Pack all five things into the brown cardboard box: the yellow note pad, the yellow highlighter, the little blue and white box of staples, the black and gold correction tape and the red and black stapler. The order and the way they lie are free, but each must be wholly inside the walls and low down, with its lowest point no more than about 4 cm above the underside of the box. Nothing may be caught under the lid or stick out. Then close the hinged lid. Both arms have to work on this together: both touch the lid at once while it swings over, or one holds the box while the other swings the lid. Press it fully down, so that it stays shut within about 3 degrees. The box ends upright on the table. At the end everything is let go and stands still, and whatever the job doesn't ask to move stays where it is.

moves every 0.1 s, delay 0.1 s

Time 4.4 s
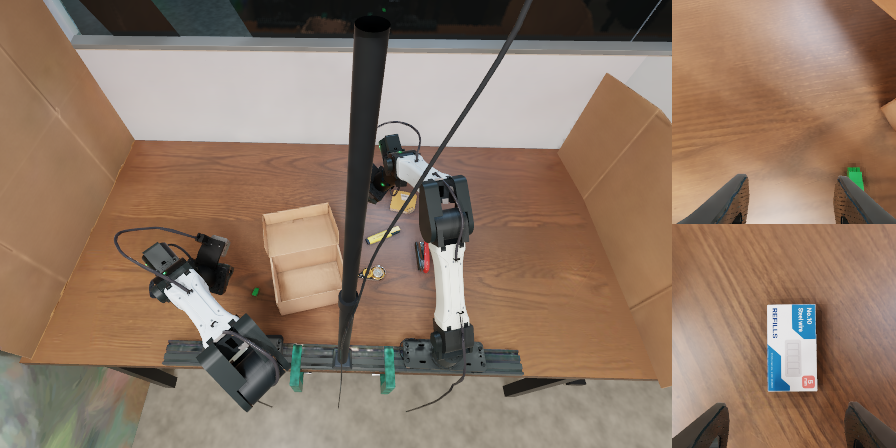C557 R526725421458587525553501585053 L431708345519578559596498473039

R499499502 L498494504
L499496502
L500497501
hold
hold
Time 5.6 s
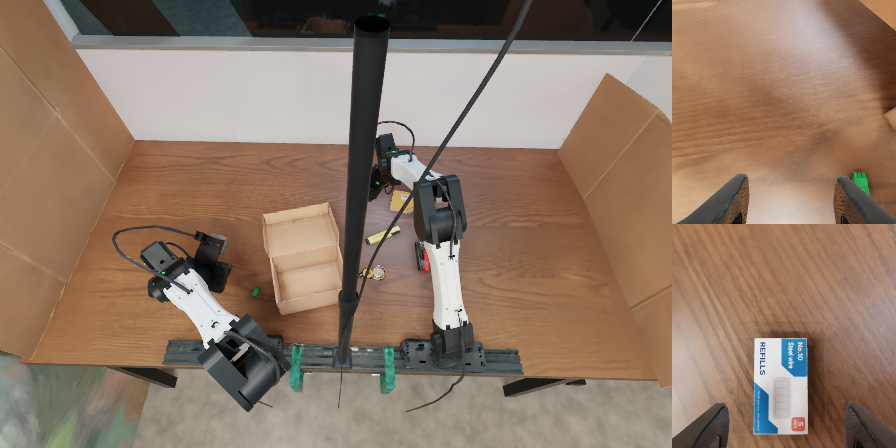C557 R521730426457587526552500585053 L430707346518577561596500472039

R495520500498502500500
R500508500
R502504499
R501504500
R501502500
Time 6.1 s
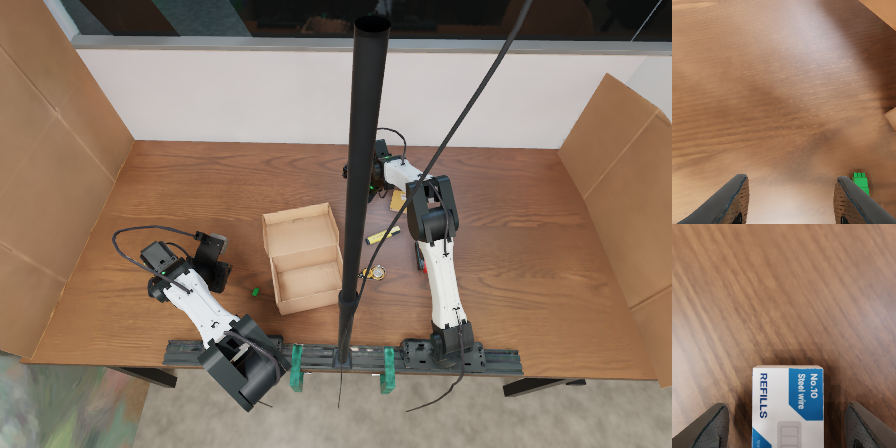C557 R519734426458587525552501585053 L430707346518577561596500472039

R501502500
R501502500
R501502500
R501502499
R501503498
R500503498
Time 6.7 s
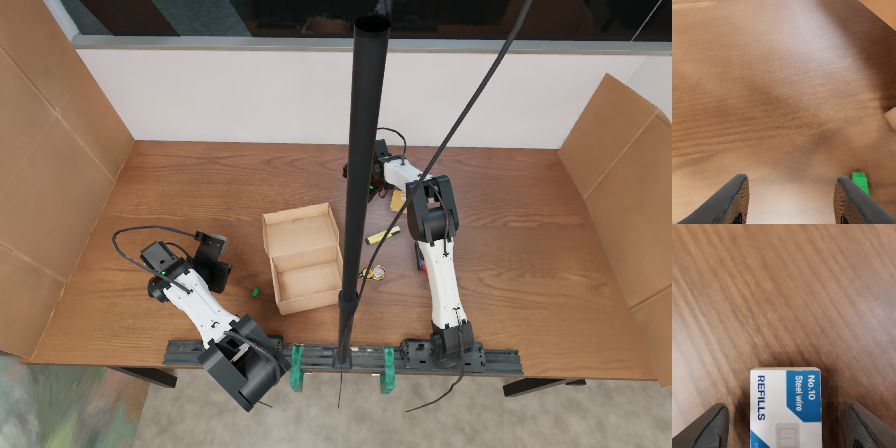C557 R519734426457587526553501585053 L431707346518577561596499472039

R501503497
R501503497
R501503497
R500502498
R500501498
hold
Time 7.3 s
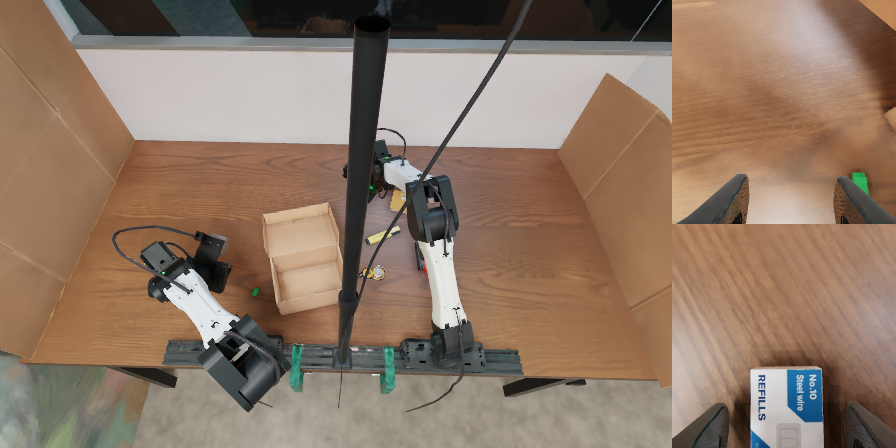C557 R519735426458587526554501584053 L431707346518577561596499472039

hold
hold
hold
R500499500500499500461
R500499501500500500461
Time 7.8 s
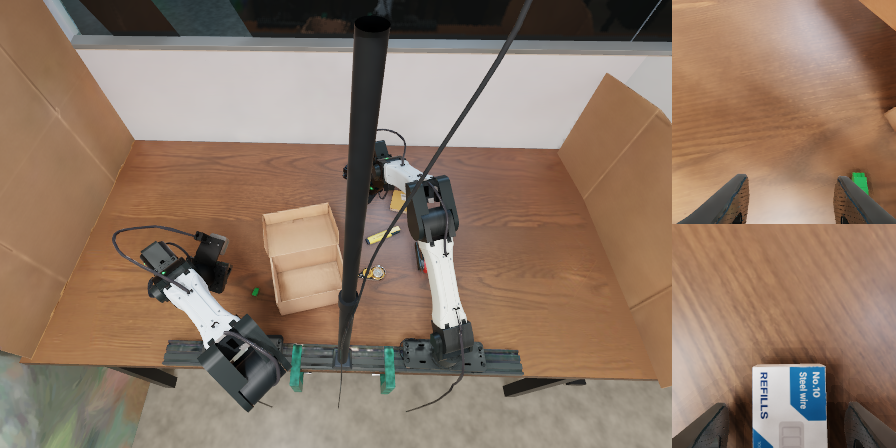C557 R519735425458587525554502584032 L431707346518577561596499472039

R500499501500499500483
R500499501500499500486
R499499501501499500486
R499499501501500500486
R498485504502500500490
R498471508504500501490
R498456508504500501490
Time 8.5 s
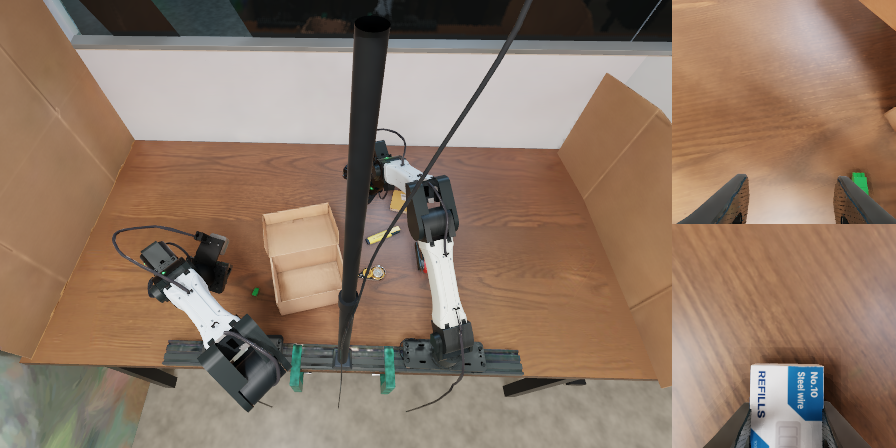C557 R520735424458588523554503584029 L431707346518577561596499472039

R498441510506500502490
R495421508508496503490
R493402507509492504490
R482390496512487505490
R473389485514484506490
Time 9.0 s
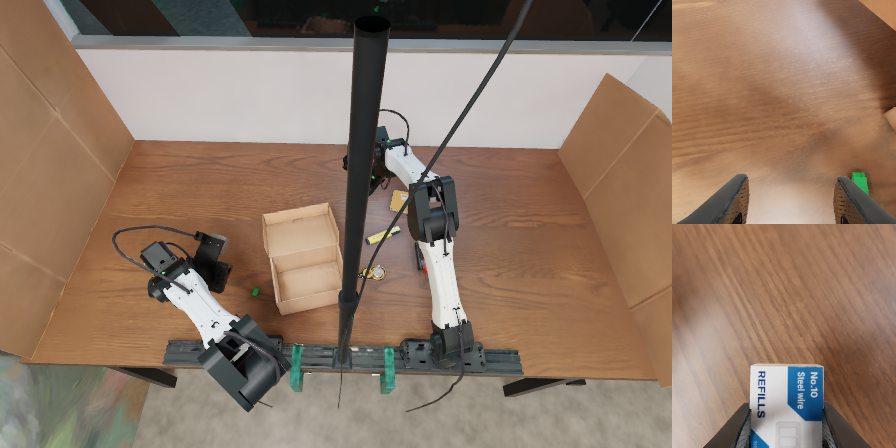C557 R519716423458589517549507587029 L431707346518577561596499472039

R470417459509482504490
R465441442505480503490
R463456432504479503490
R463465432505479504490
R464471432506479504490
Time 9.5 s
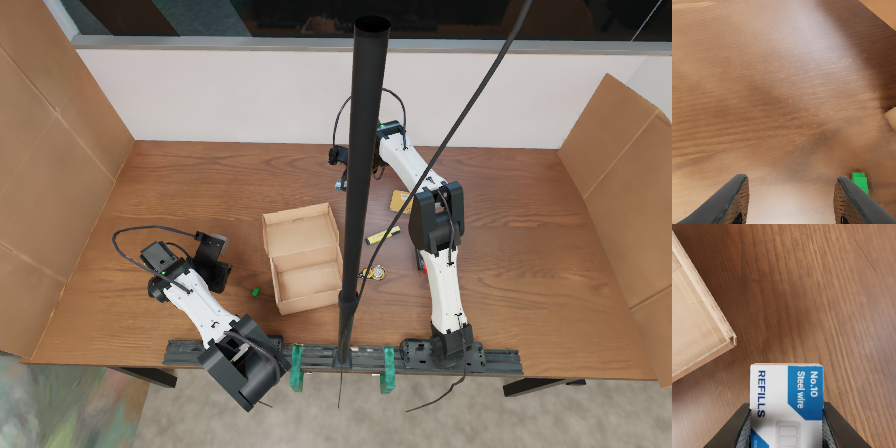C557 R506698401454588507526507596029 L431707346518577561596499472039

R464474431506479505490
R464480429505479504490
R465486429504480504490
R467493429503482504490
R469498430502484503490
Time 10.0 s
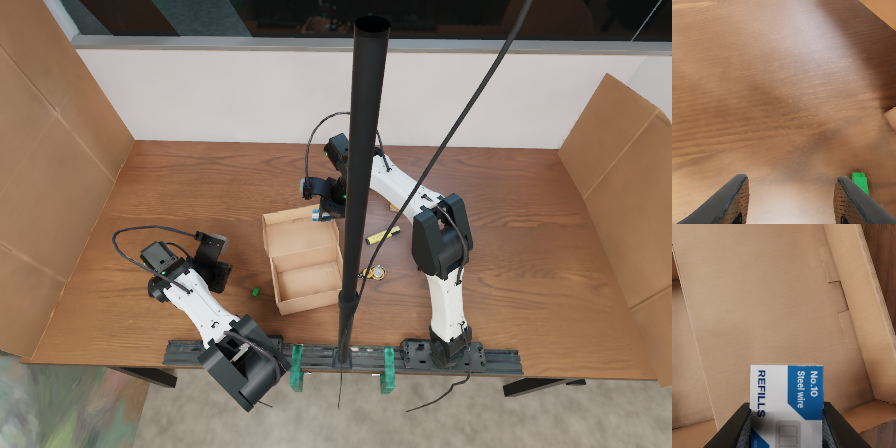C557 R490697373452588495498505600029 L431707346518577561596499472039

R471502432503486502490
R472506435503489502490
R477507444503493501490
R482508453503496500490
R487501470503498502490
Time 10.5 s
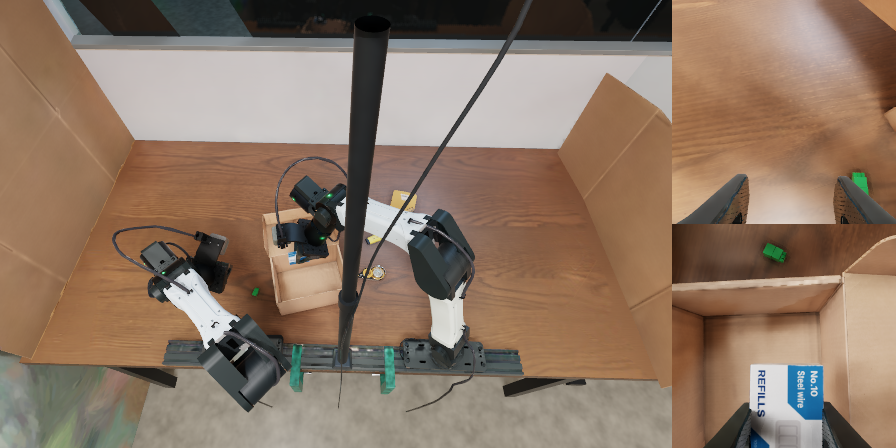C557 R477705346454588486478504597029 L431707346518577561596499472039

R490495482502499503490
R494489493502500503490
R498488498502501503490
R498488499502501503490
R499488499502501503490
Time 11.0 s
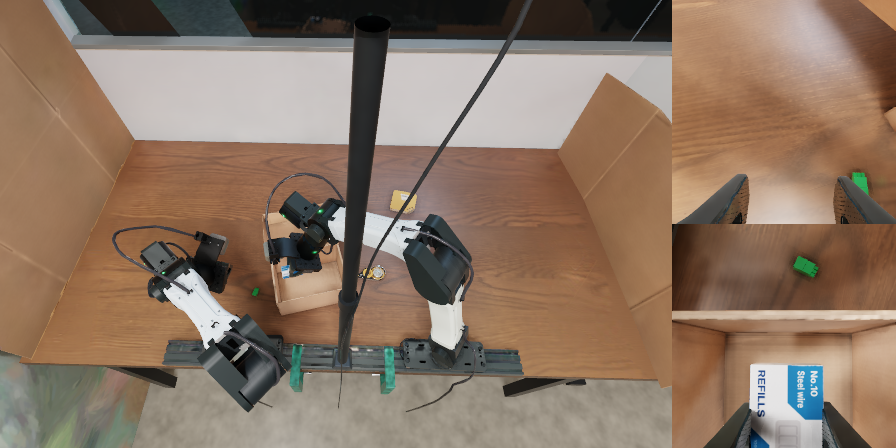C557 R474706342455588485476504597029 L431707346518577561596499472039

R498488499502501503490
R498488499502501503490
R499488500503501503490
R500490500502501503490
R501496500
R501502499
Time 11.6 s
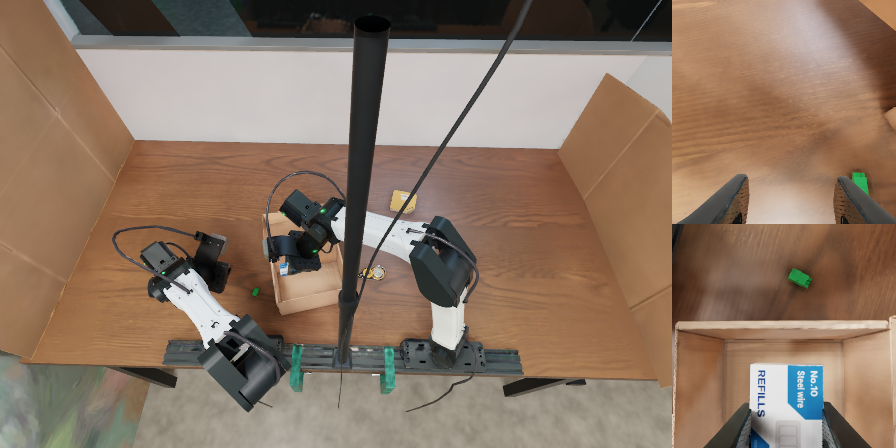C557 R474703342451586487477501597029 L431707346518577561596499472039

R501503500
R501502500
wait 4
R502514496500500498490
R504528492499500496490
R505547489498500495490
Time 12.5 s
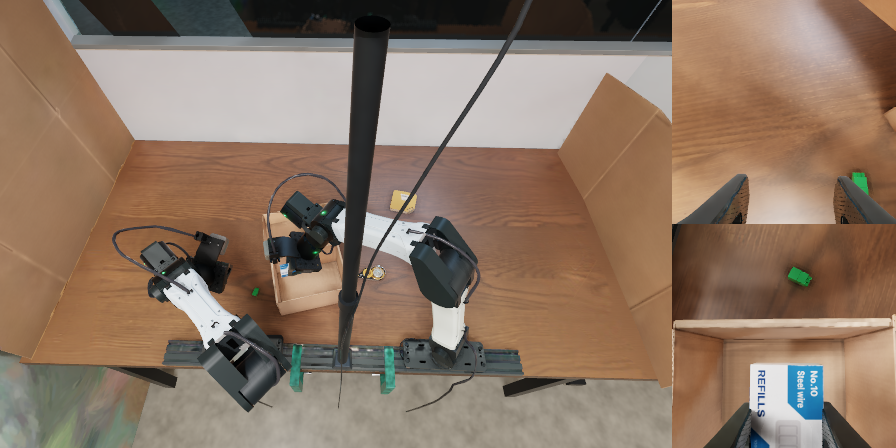C557 R474706341452587488477501597029 L431707346518577561596499472039

R505560490498501495490
R506567492497501495490
R509570493496501493490
R509558494497501494490
R507547495497501495490
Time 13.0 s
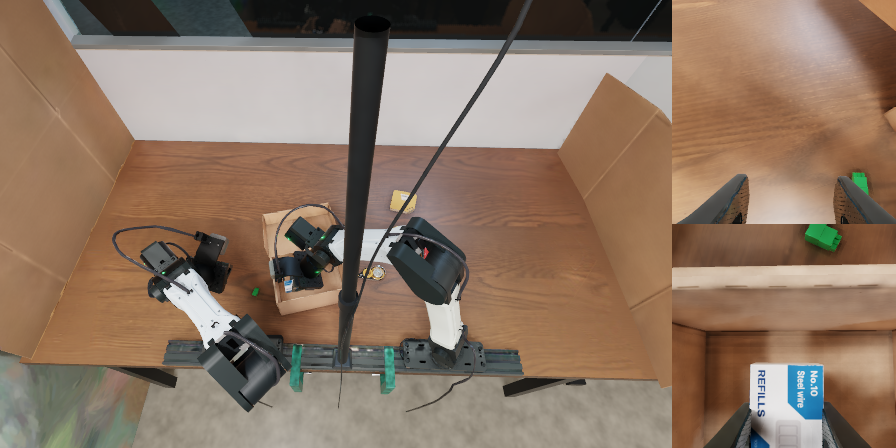C557 R475728339453587488477501597029 L431707346518577561596499472039

R505535496498500496490
R505529496498500496490
R505522496498500496490
R504517496498500497490
R503514497498500497515
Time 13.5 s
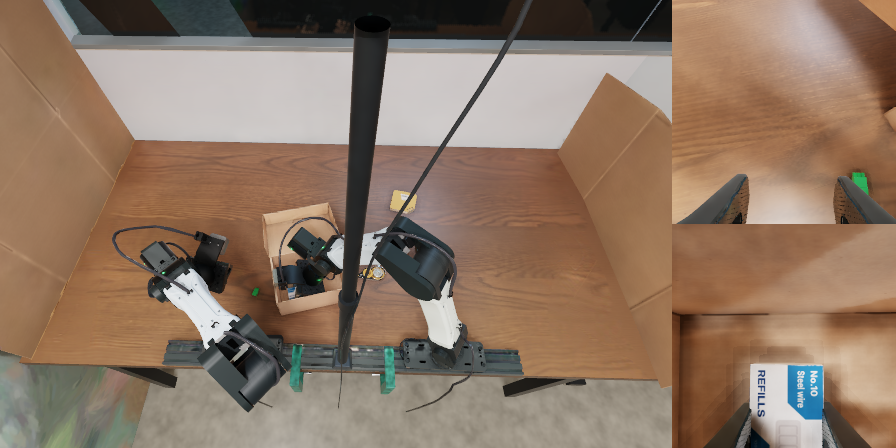C557 R475734338453588488478501597029 L431707346518577561596499472039

R504513497498500497515
R504513497497500497511
R504513497497500497500
R504512497498500497500
R504511498498500496500
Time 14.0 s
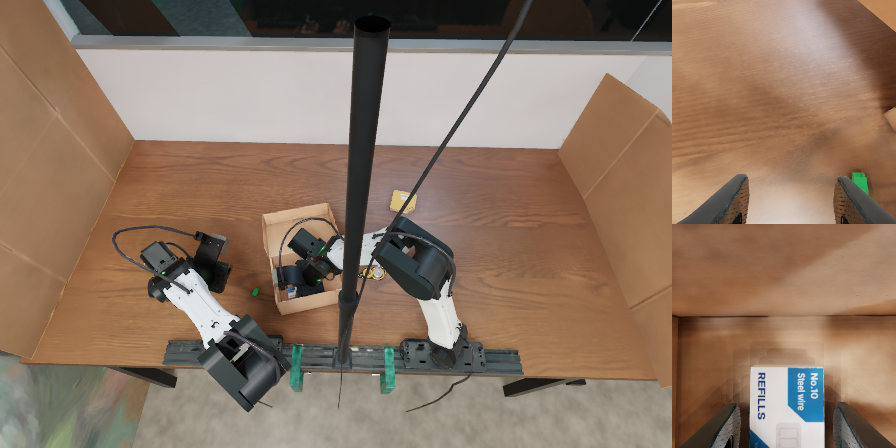C557 R475735338453587488477501597043 L431707346518577561596499472039

R496489503500500499500
R487466509502500503500
R487444510503501503500
R487424511505502505500
R496405516507505505500
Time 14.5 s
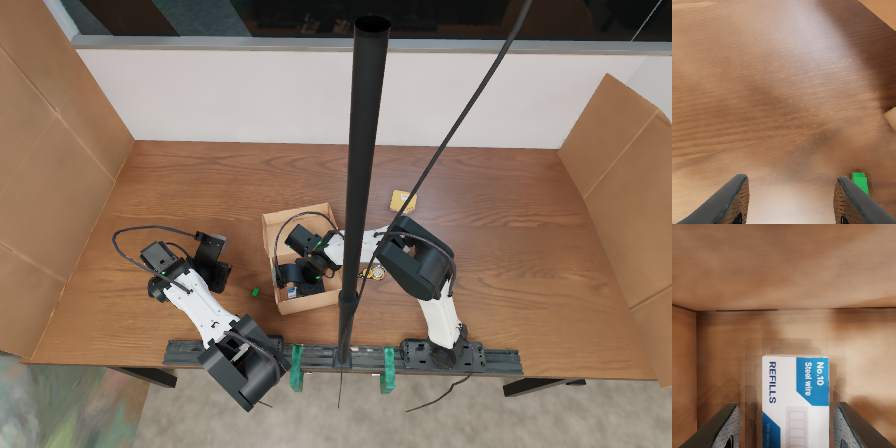C557 R477728338459590484478507597043 L431707346518577561596499472039

R505394522509508504500
R528407528510509502526
R547423534511510500526
R571460531508511494512
R582487525506510490500
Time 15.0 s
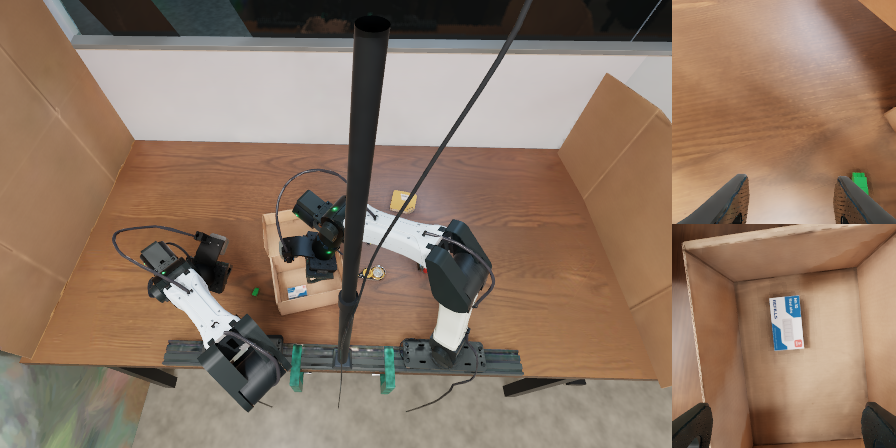C557 R492700344465593493491504599069 L431707346518577561596499472039

R585507520504509489500
R583516519503509488500
R573523523506507491500
R567529524507506493500
R555539519505504493500
